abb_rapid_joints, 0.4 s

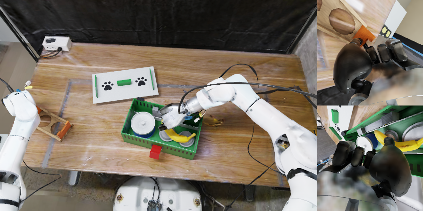R joints 15 -41 -79 -82 -96 60 -42, 503 -33 117, 32 15 -94, 31 -95 -5, 45, tips -31 -134 241, -29 -189 242, -7 -144 142, 13 -146 137, 32 -150 128. L joints 28 52 28 -72 46 44 -48, 559 623 61, -15 -1 -99, 40 91 -7, 4, tips -28 161 226, -30 174 227, -12 153 144, 5 159 133, 24 162 123. Camera 111 -8 1038, 46 2 -89, 5 -100 0
T_ROB_R: MoveAbsJ [15.5,-40.5,-78.6,-81.7,-95.8,60.2,-42.2], vmax, fine, tool0;
T_ROB_R: g_MoveTo 45.0;
T_ROB_R: Set_thumb [-31.4,-133.7,240.8];
T_ROB_R: Set_index [-29.0,-189.0,241.9];
T_ROB_R: Set_middle [-7.5,-144.2,142.1];
T_ROB_R: Set_ring [12.7,-145.8,137.2];
T_ROB_R: Set_little [32.1,-149.6,127.9];
T_ROB_L: MoveAbsJ [27.8,52.0,28.3,-71.6,46.4,44.1,-48.1], vmax, fine, tool0;
T_ROB_L: g_MoveTo 3.9;
T_ROB_L: Set_thumb [-27.7,161.0,226.2];
T_ROB_L: Set_index [-30.0,173.6,227.3];
T_ROB_L: Set_middle [-12.3,152.7,144.3];
T_ROB_L: Set_ring [5.3,158.6,133.1];
T_ROB_L: Set_little [24.0,162.3,122.8];

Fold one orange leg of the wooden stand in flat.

T_ROB_R: g_MoveTo 47.8;
T_ROB_R: Set_thumb [-31.3,-133.9,240.8];
T_ROB_R: Set_index [-28.9,-188.9,241.9];
T_ROB_L: MoveAbsJ [35.5,49.3,32.1,-81.8,56.7,59.3,-40.7], vmax, fine, tool0;
T_ROB_L: g_MoveTo 0.0;
T_ROB_L: Set_index [-30.0,173.6,227.2];
